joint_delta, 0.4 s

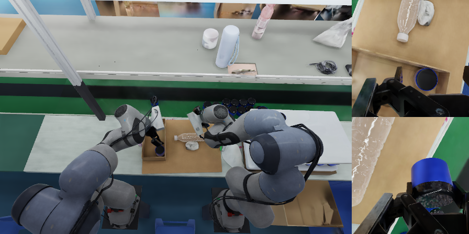R joints -62 9 74 -153 -36 180 103, 476 -119 127, 37 22 -90, 76 49 43, 59. L joints -13 -32 -12 -165 -45 137 -99, 312 97 198, 3 -44 -90, -95 -29 11, 88. Camera -101 7 1218, 47 1 -88, 3 -100 1

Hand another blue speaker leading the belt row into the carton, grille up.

R276801688491502410399460 L465605647538245444722500
